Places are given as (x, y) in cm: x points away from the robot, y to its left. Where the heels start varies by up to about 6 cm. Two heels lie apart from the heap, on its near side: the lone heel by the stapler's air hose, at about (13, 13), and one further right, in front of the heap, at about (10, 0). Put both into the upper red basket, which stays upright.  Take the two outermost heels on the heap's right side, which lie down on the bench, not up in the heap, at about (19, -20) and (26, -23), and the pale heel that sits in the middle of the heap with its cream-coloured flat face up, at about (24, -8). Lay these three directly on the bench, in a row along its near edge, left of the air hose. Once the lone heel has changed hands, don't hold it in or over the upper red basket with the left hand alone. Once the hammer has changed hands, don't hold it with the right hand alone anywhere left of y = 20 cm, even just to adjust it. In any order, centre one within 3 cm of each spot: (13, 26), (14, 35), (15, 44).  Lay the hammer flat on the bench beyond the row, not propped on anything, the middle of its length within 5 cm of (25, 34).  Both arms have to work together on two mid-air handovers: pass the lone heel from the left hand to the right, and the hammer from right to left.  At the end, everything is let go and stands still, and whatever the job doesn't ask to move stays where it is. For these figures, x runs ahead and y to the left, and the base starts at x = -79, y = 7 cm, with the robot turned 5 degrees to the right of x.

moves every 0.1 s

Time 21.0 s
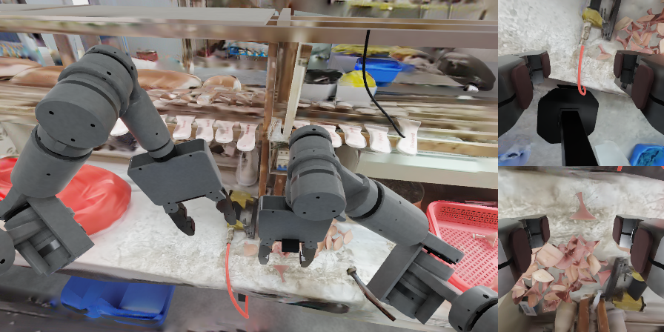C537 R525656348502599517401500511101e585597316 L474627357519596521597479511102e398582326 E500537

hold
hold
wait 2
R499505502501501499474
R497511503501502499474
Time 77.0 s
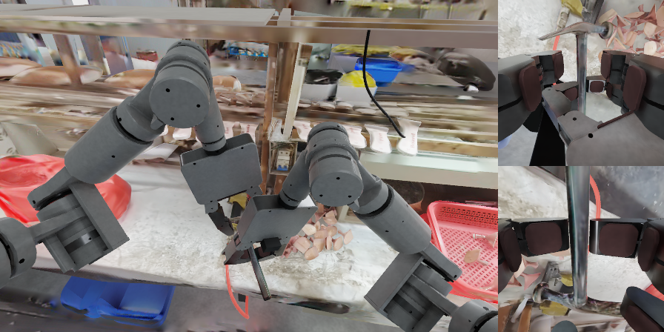C537 R499654344470595508408474471000e586605312 L495629358516598514595481526066e417574325 E500537

hold
hold
hold
hold
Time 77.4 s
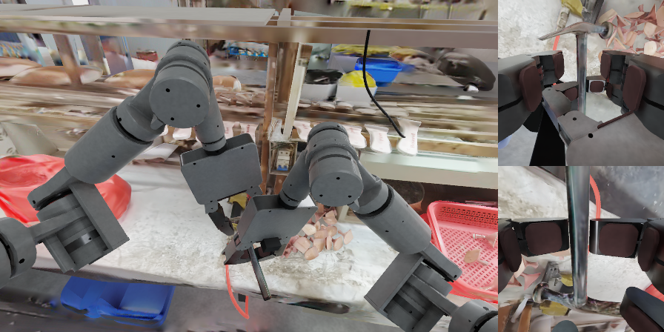C537 R499654344470595508408474471000e586605312 L495629358516598514595481526067e417574325 E500537

hold
hold
hold
hold
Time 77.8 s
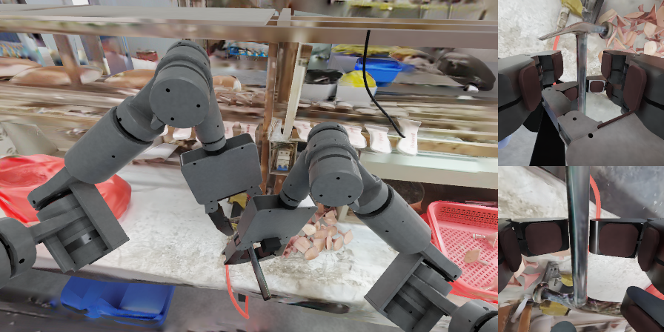C537 R499654344470595508408474471000e586605312 L495629358516598514595481526068e417574325 E500537

hold
hold
hold
hold
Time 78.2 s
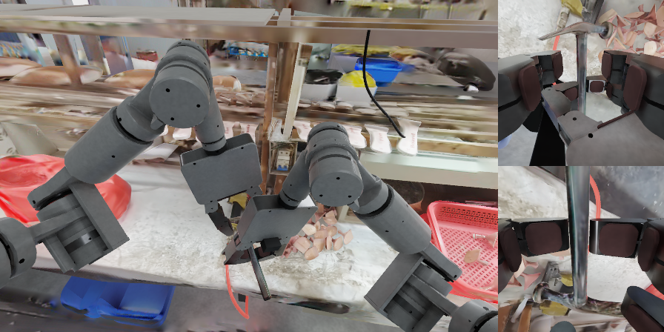C537 R499654344470595508408474471000e586605312 L495629358516598514595481526068e417574325 E500537

hold
hold
hold
hold
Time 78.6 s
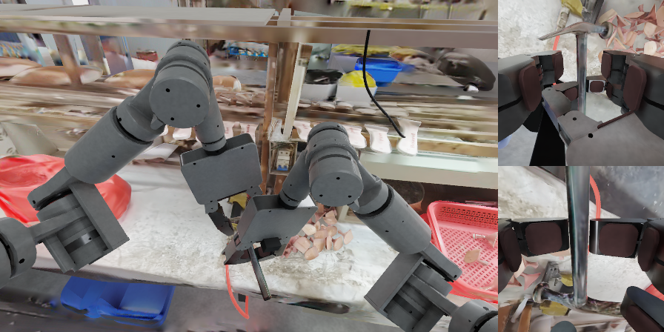C537 R499654344470595508408474471000e586605312 L495629358516598514595481526066e417574325 E500537

hold
hold
hold
hold
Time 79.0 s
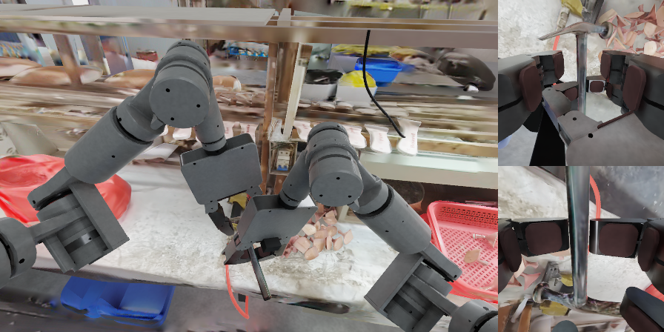C537 R499654344470595508408474471000e586605312 L495629358516598514595481526067e417574325 E500537

hold
hold
hold
hold
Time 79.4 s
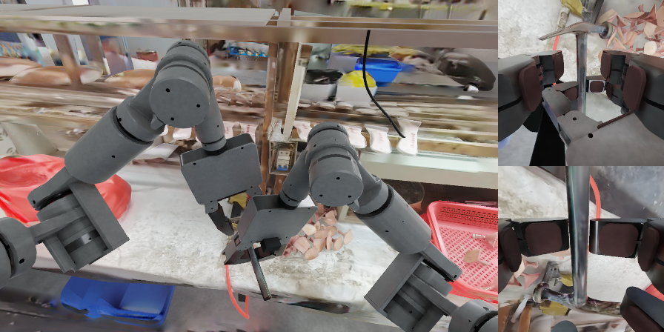C537 R499654344470595508408474471000e586605312 L495629358516598514595481526067e417574325 E500537

hold
hold
hold
hold
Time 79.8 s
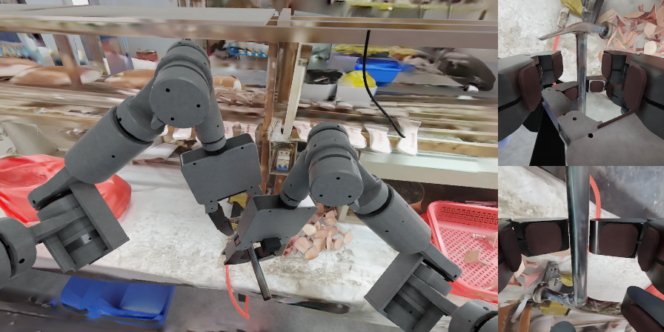C537 R499654344470595508408474471000e586605312 L495629358516598514595481526068e417574325 E500537

hold
hold
hold
hold
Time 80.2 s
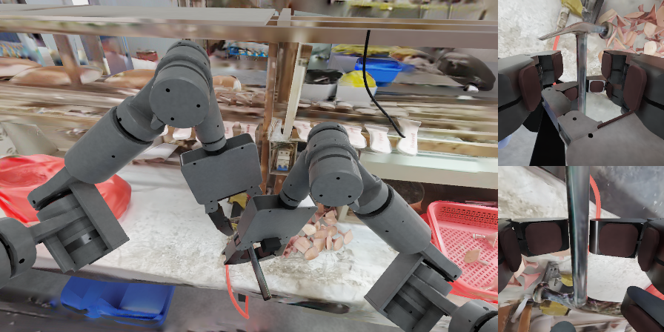C537 R499654344470595508408474471000e586605312 L495629358516598514595481526067e417574325 E500537

hold
hold
hold
hold
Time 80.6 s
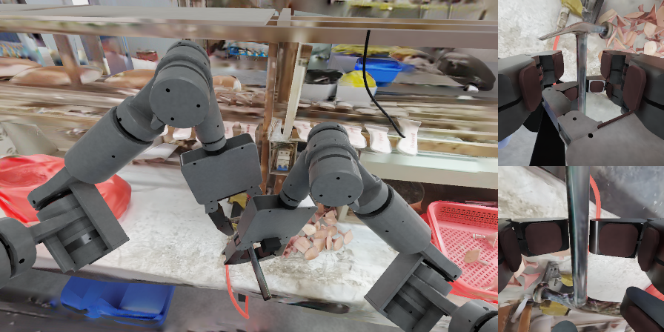C537 R499654344470595508408474471000e586605312 L495629358516598514595481526066e417574325 E500537

hold
hold
L503513499e500509499
L510536494500499500500e500525495
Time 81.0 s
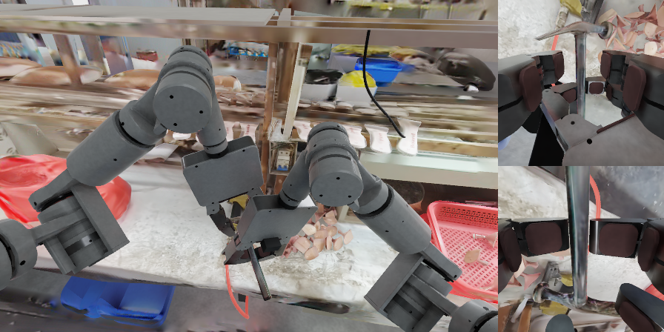C537 R499654344470595508408474471000e586605312 L496633358516598514595481526067e417576325 E500537

L511542490e501528494
L505523493e500515496
L501506498
hold
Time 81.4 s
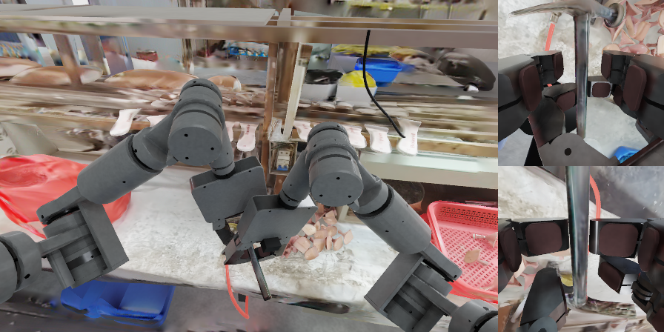C537 R499654344470595508408474471000e586605312 L498642355515598514595482526068e417583324 E500537

hold
hold
hold
hold
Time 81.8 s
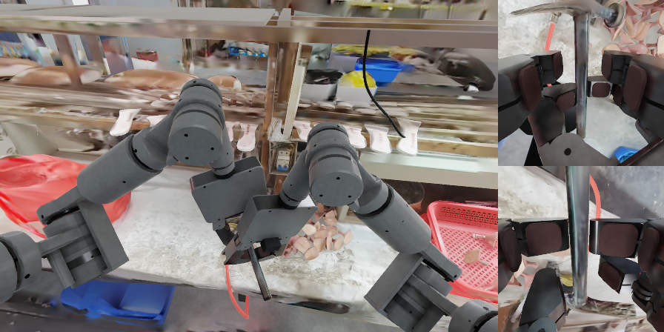C537 R499654344470595508408474471000e586605312 L498642355515598514595482526068e417583324 E500537

hold
hold
hold
hold
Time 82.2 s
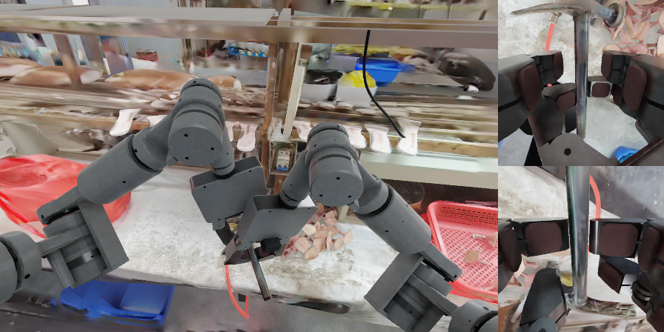C537 R499654344470595508408474471000e586605312 L498642355515598514595482526067e417583324 E500537

hold
hold
hold
hold
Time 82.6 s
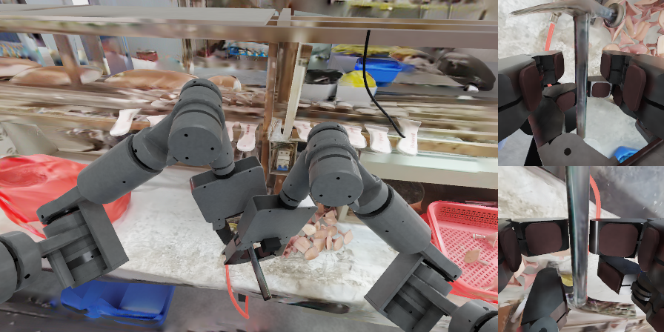C537 R499654344470595508408474471000e586605312 L498642355515598514595482526066e417583324 E500537

hold
hold
hold
hold
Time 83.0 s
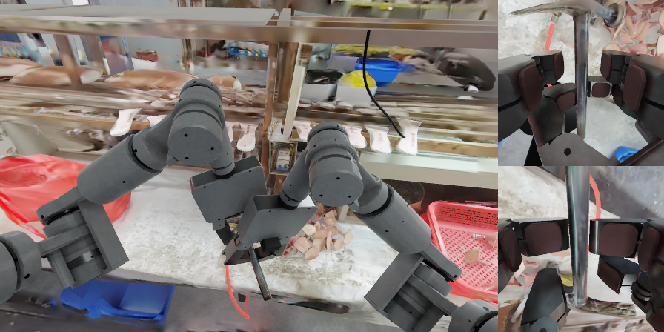C537 R499654344470595508408474471000e586605312 L498642355515598514595482526067e417583324 E500537

hold
hold
hold
hold
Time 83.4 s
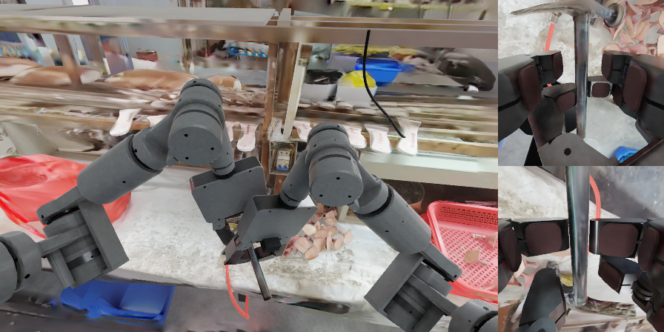C537 R499654344470595508408474471000e586605312 L498642355515598514595482526068e417583324 E500537

hold
hold
hold
hold
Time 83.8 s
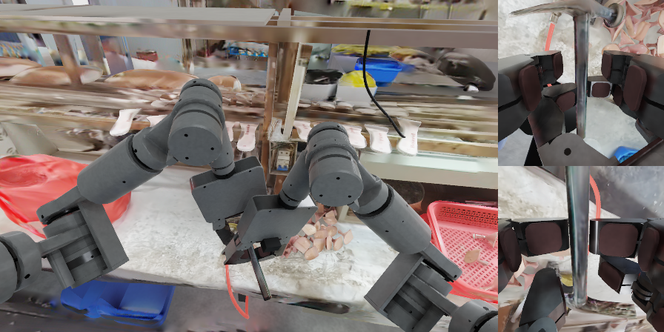C537 R499654344470595508408474471000e586605312 L498642355515598514595482526067e417583324 E500537

hold
hold
hold
hold
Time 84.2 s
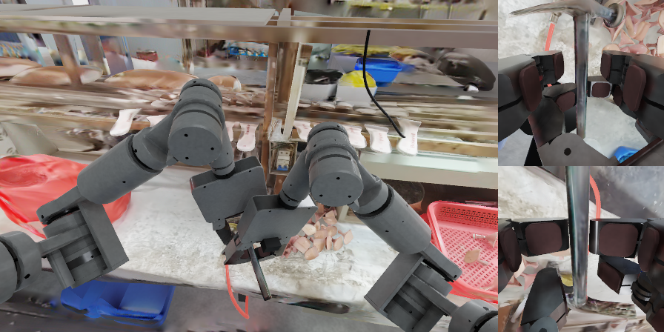C537 R499654344470595508408474471000e586605312 L498642355515598514595482526066e417583324 E500537

hold
hold
hold
hold
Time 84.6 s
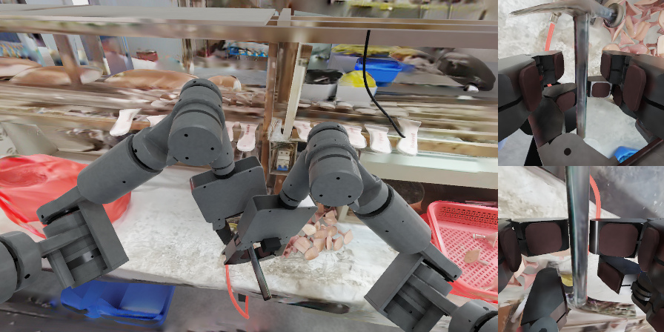C537 R499654344470595508408474471000e586605312 L498642355515598514595482526067e417583324 E500537

hold
hold
hold
hold
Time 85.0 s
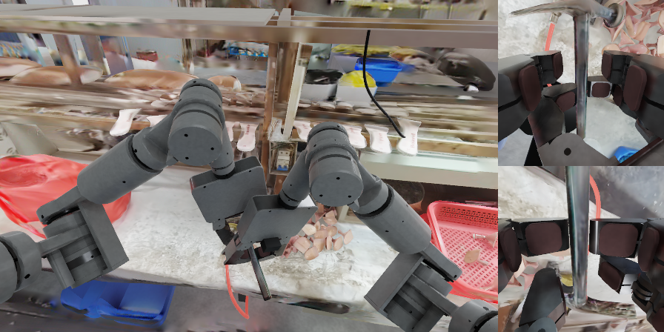C537 R499654344470595508408474471000e586605312 L498642355515598514595482526069e417583324 E500537

hold
hold
hold
hold
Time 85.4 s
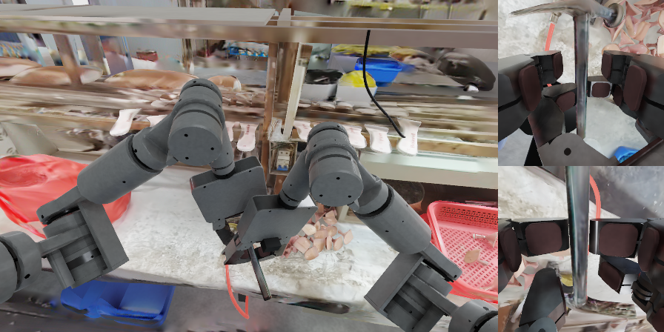C537 R499654344470595508408474471000e586605312 L498642355515598514595482526067e417583324 E500537

hold
hold
hold
hold
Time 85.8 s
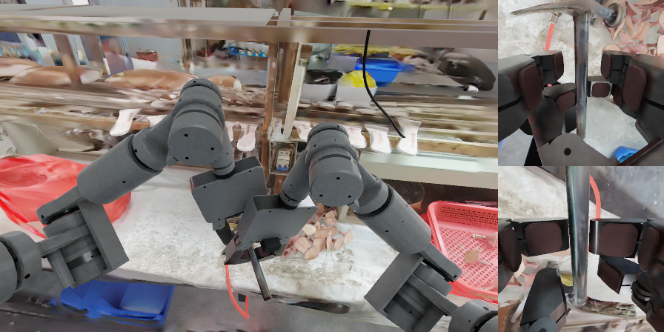C537 R499654344470595508408474471000e586605312 L498642355515598514595482526066e417583324 E500537

hold
hold
hold
hold
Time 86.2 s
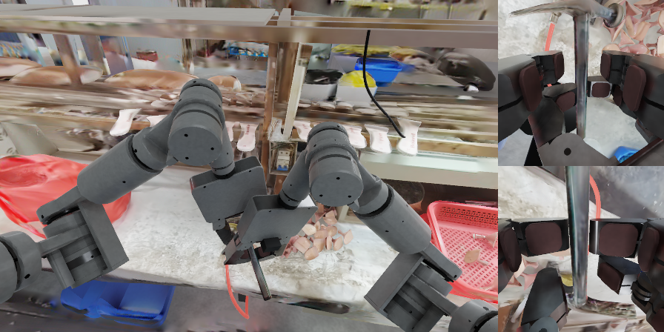C537 R499654344470595508408474471000e586605312 L498642355515598514595482526067e417583324 E500537

hold
hold
hold
hold
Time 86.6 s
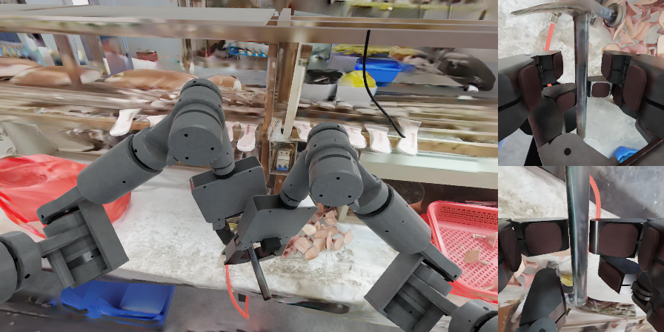C537 R499654344470595508408474471000e586605312 L498642355515598514595482526068e417583324 E500537

hold
hold
hold
hold
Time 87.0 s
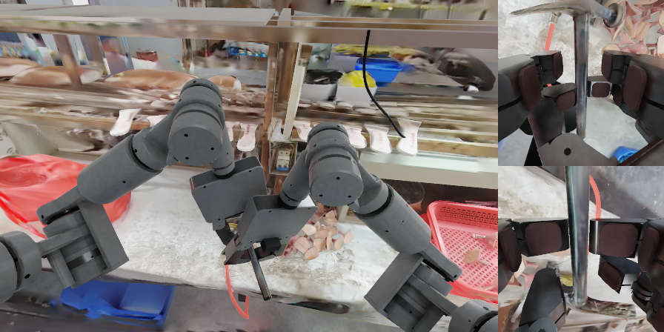C537 R499654344470595508408474471000e586605312 L498642355515598514595482526067e417583324 E500537

hold
hold
hold
L499501500500499500477
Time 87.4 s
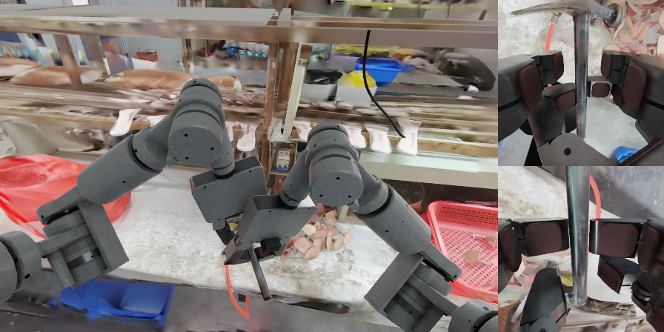C537 R499654344470595508408474471000e586605312 L498642355515598514595481527051e417583324 E500537

L499503500500498500478
L500503500500498500494
L500503500500499500486
L501503500500500500493
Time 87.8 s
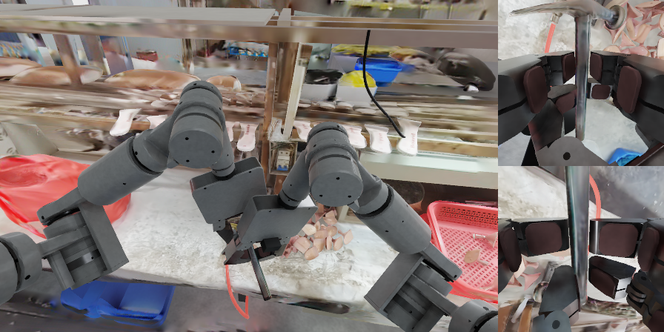C537 R499654344470595508408474471000e586605312 L498643356515598514594481528027e417583323 E500537

L501503500
L500504501500500500496
L500504501500500500494e504507497
L501504500e505507497
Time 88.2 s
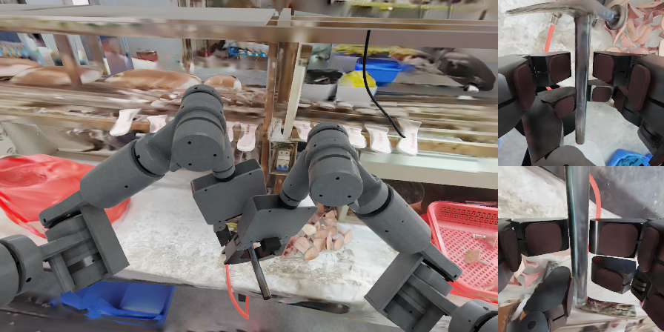C537 R499654344470595508408474471000e586605312 L498644356515598515594481528020e417585323 E500537

L502504499500500500496
L500504500500500500490
L500504501
L501505501500499500495
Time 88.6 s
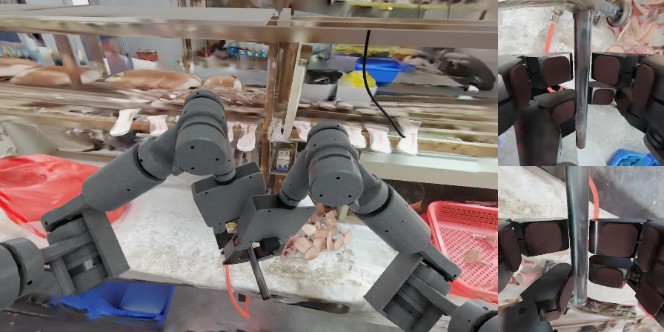C537 R498654344470595509408473470000e586605312 L498646356514598514594482528006e417587322 E500537

L501505500500499500495
L501505500500499500495
L501504501
L501504500
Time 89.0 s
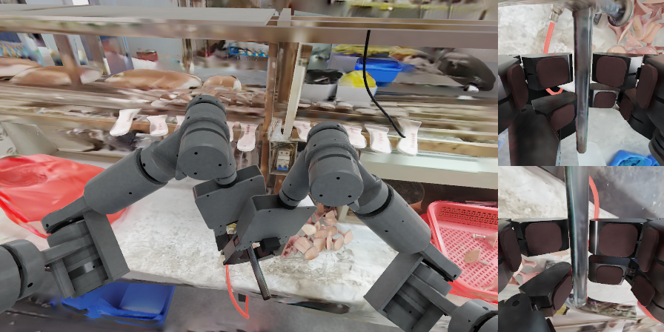C537 R498654344470595508408473470000e586605312 L498648356514598514594482528005e417588322 E500537

L501504500
L501504501
L501503501
L500503500
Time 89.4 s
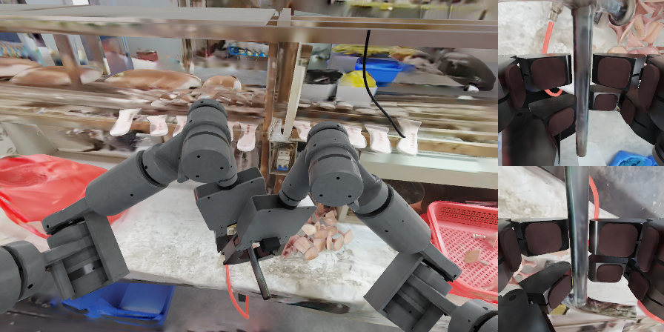C537 R498654344470595508408473470000e586605312 L498650356514598514594482528004e417588322 E500537

L500502500
L501502500
L501502500
L501502500
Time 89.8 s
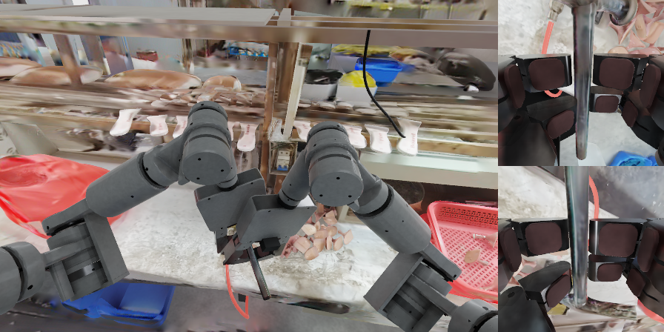C537 R498654344470595508408473470000e586605312 L498651357514598514594482528004e417589322 E500537

L501502500
L500502501
L501503500
L501503500
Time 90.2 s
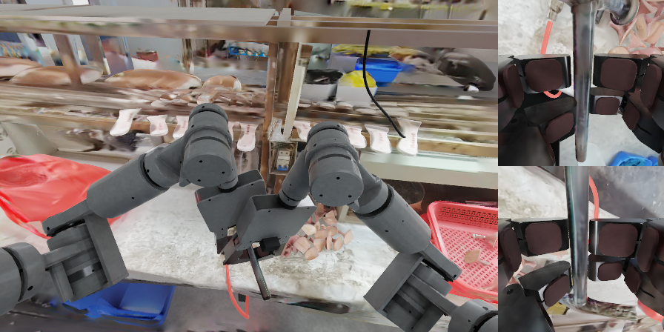C537 R498654344470595508408473470000e586605312 L499652357514598514594482528003e417589322 E500537

L500502500
L500502500
hold
hold
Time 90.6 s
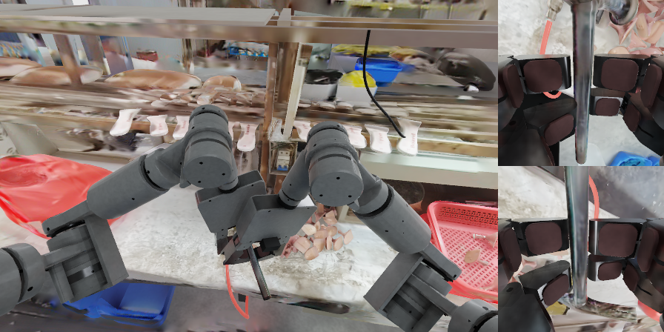C537 R498654344470595508408473470000e586605312 L499653357514598514594482528000e417590321 E500537

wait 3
R502495499500501500540
R504489499500501500540
R505483499500500500540
R506480499500500500530
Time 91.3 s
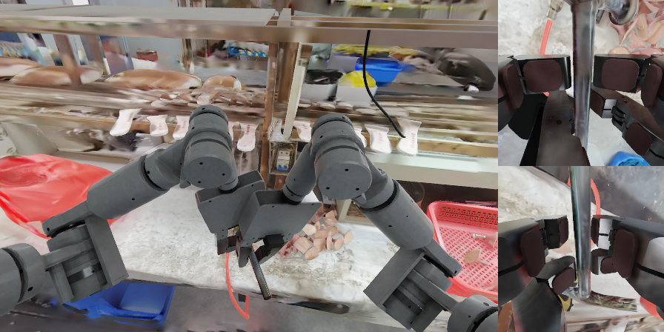C537 R501649344471595508408474472057e585602314 L499653357514598514594482529000e417590321 E500537

R510470494500500500523
R514462490501500500506
R513458490
R513458489
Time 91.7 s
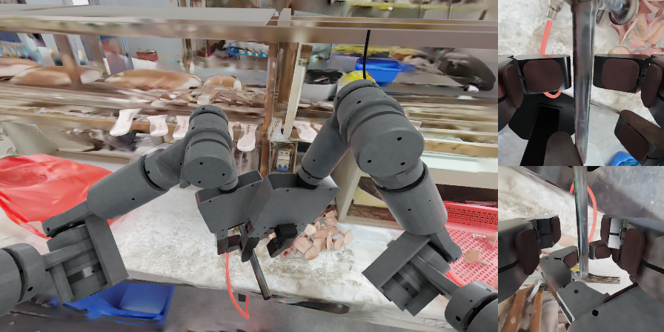C537 R507634339471595509407474472071e584595317 L499653357514598514594482529000e417590321 E500537

R507475494
R501493499
R500500500500499500505
hold
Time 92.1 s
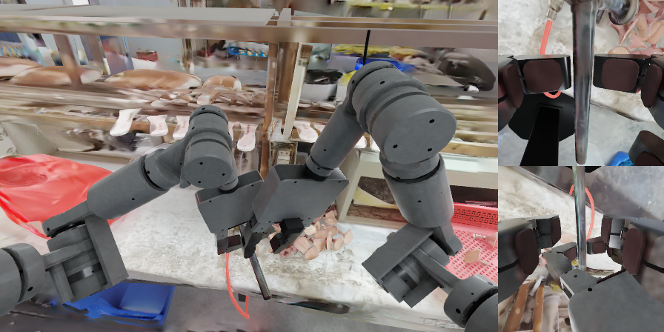C537 R508630339470595509408474472071e583592318 L499653357514598514594482529000e417590321 E500537

hold
hold
hold
hold
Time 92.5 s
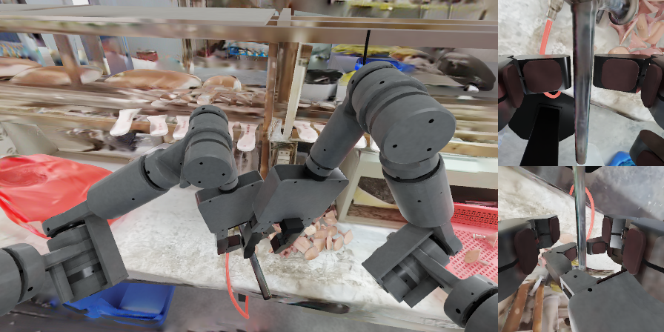C537 R508630338470595509408474471072e583592318 L499653357514598514594482529000e417590321 E500537

hold
hold
hold
hold
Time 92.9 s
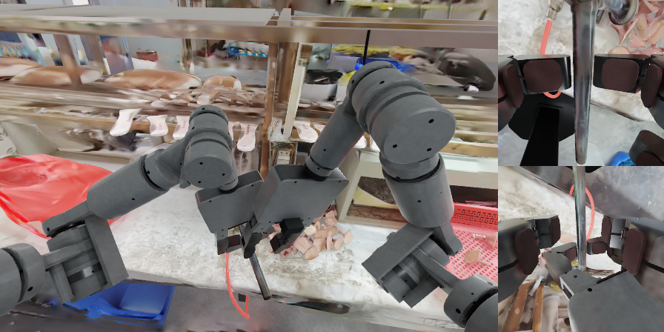C537 R508630338470595509408474471070e583592318 L499653357514598514594482529000e417590321 E500537

hold
hold
hold
hold
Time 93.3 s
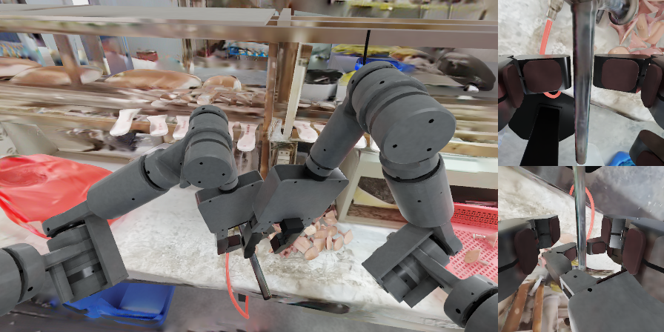C537 R508630338470595509408474471071e583592318 L499653357514598514594482529000e417590321 E500537

hold
hold
hold
hold
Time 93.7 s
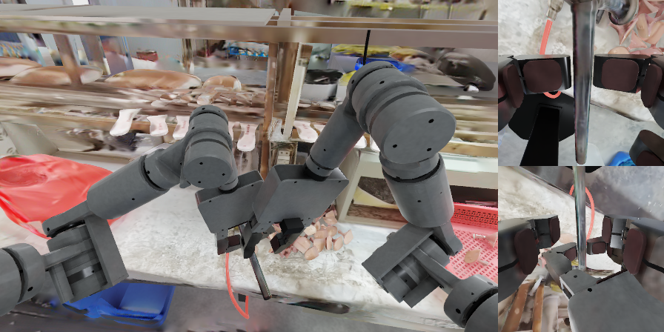C537 R508630338470595509408474471071e583592318 L499653357514598514594482529000e417590321 E500537

hold
hold
hold
hold
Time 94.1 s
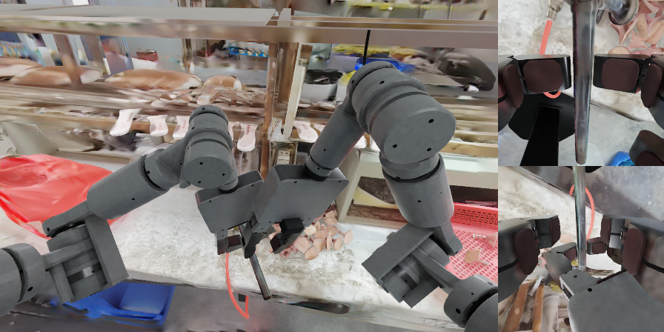C537 R508630338470595509408474471071e583592318 L499653357514598514594482529000e417590321 E500537

hold
hold
hold
hold
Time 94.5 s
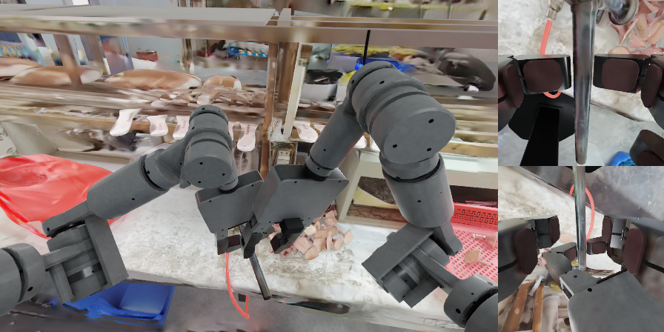C537 R508630338470595509408474471072e583592318 L499653357514598514594482529000e417590321 E500537

hold
hold
hold
hold
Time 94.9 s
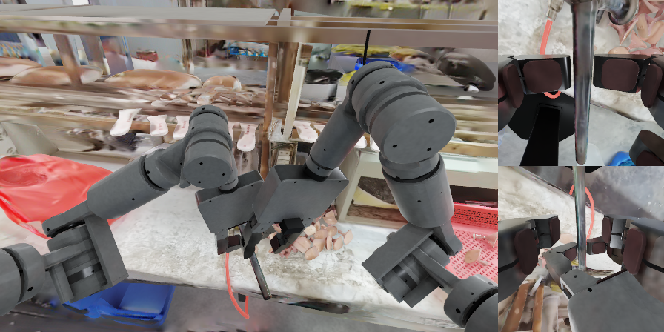C537 R508630338470595509408474471070e583592318 L499653357514598514594482529000e417590321 E500537

hold
hold
hold
hold
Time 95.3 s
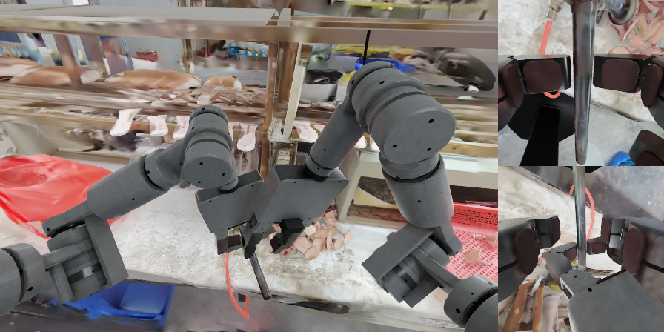C537 R508630338470595509408474471071e583592318 L499653357514598514594482529000e417590321 E500537

hold
hold
hold
hold
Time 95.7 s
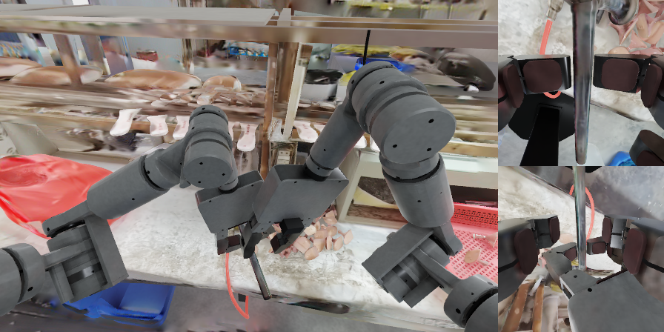C537 R508630338470595509408474471071e583592318 L499653357514598514594482529000e417590321 E500537

hold
hold
hold
hold
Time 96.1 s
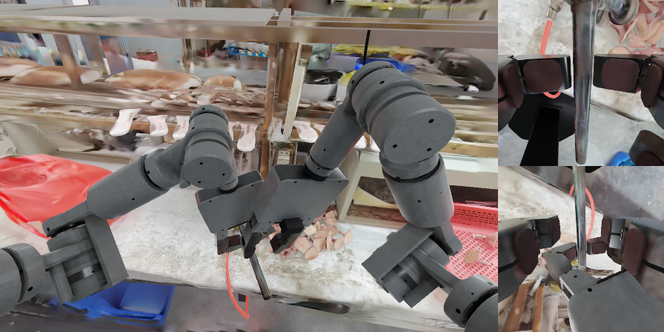C537 R508630338470595509408474471070e583592318 L499653357514598514594482529000e417590321 E500537

hold
hold
hold
hold
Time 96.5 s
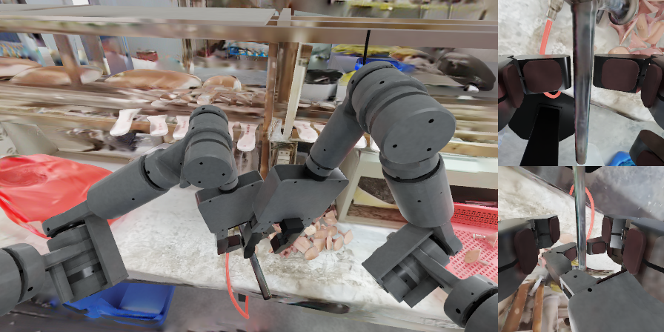C537 R508630338470595509408474471072e583592318 L499653357514598514594482529000e417590321 E500537

hold
hold
hold
hold
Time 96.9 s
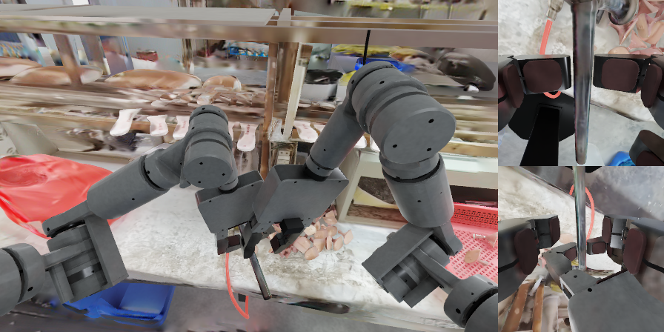C537 R508630338470595509408474471070e583592318 L499653357514598514594482529000e417590321 E500537

hold
hold
hold
hold
